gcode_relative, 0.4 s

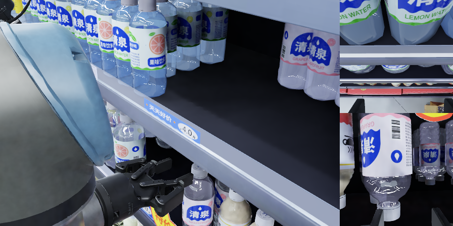R 444 -125 179, 100 3 -9, -3 100 0, 56. L 368 368 298, 46 1 -89, 0 -100 0, 88. Camera 99 -544 595, 54 69 -47, 79 -61 0

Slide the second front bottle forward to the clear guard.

T1 G91 G1 X6.7 Y24.5 Z0.1 A0.0 B-0.1 C1.0 S48.0
